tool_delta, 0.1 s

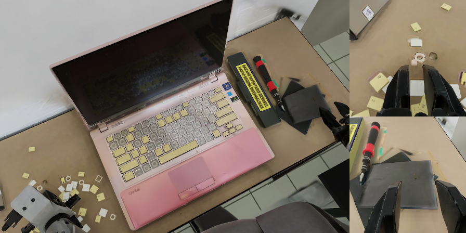R 348 620 276, -26 41 87, 96 -1 29, 33. L -283 661 89, -59 58 56, 68 -1 73, 13. Camera 671, 0 92 38, 100 0 0

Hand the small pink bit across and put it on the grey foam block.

R503501497500501502501 L501499502500500501501
